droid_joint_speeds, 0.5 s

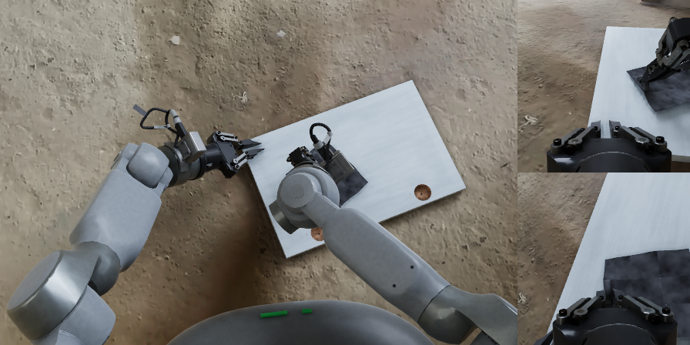R joints -41 83 -19 64 91 15 54, 506 -67 42, 50 -12 -86, -73 -60 -34, 9. L joints 27 -77 23 -25 -15 -14 38, 540 33 27, 33 -70 -63, -90 -43 -1, 12. Camera 122 55 1253, 28 -1 -96, -5 -100 0

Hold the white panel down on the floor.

[0.01, 0.00, -0.15, 0.01, 0.07, 0.16, -0.05, 1.00, 0.00, 0.00, 0.00, 0.00, 0.00, 0.00, 0.00, 0.88]
